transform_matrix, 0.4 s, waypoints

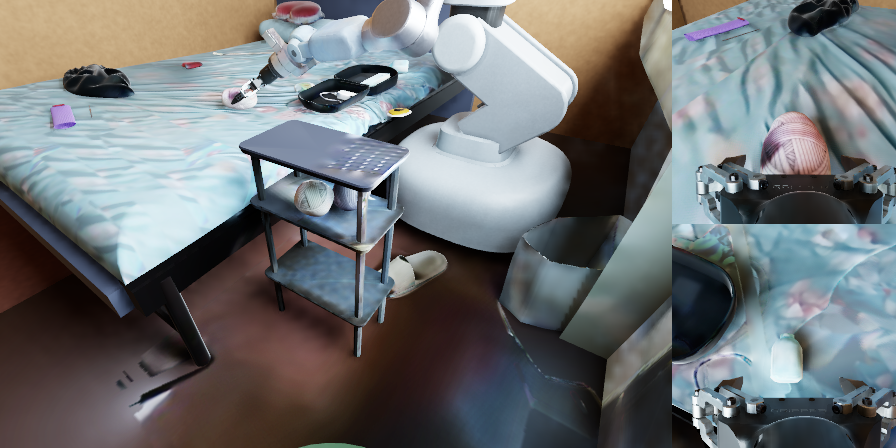R 350 -360 149, 37 17 -91, 41 -91 0, 103. L 588 417 51, 76 31 -57, 37 -93 -1, 103. Camera -347 1148 407, 47 -63 -61, -81 -59 -2
right matrix: 0.832 0.411 0.373 0.350 0.375 -0.912 0.169 -0.360 0.410 -0.001 -0.912 0.149; gripper: 0.103
left matrix: 0.532 0.368 0.763 0.588 0.204 -0.930 0.306 0.417 0.822 -0.007 -0.570 0.051; gripper: 0.103

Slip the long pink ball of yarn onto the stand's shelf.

right matrix: 0.832 0.412 0.372 0.351 0.376 -0.911 0.169 -0.360 0.408 -0.001 -0.913 0.150
left matrix: 0.530 0.367 0.765 0.589 0.207 -0.930 0.303 0.415 0.823 -0.002 -0.569 0.051; gripper: 0.094
